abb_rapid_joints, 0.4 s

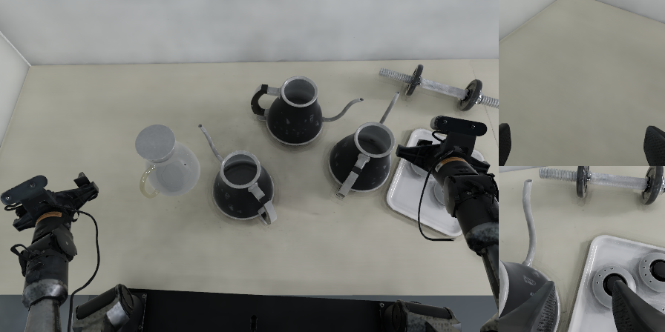R joints -7 72 -41 -13 16 17, 343 -360 203, 70 -18 -69, -22 -97 3, 42. L joints 30 55 -19 -6 3 5, 238 441 180, 71 42 -57, 51 -86 0, 98. Camera 4 -2 869, 40 4 -92, 3 -100 -3
T_ROB_R: MoveAbsJ [-7.0,72.0,-40.7,-13.3,16.5,16.5], vmax, fine, tool0;
T_ROB_R: g_MoveTo 42.0;
T_ROB_L: MoveAbsJ [29.8,54.8,-18.5,-5.5,3.1,5.4], vmax, fine, tool0;
T_ROB_L: g_MoveTo 98.1;

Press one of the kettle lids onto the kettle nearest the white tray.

T_ROB_R: MoveAbsJ [-14.7,81.7,-36.6,-12.1,3.5,13.3], vmax, fine, tool0;
T_ROB_R: g_MoveTo 41.6;
T_ROB_L: g_MoveTo 98.8;
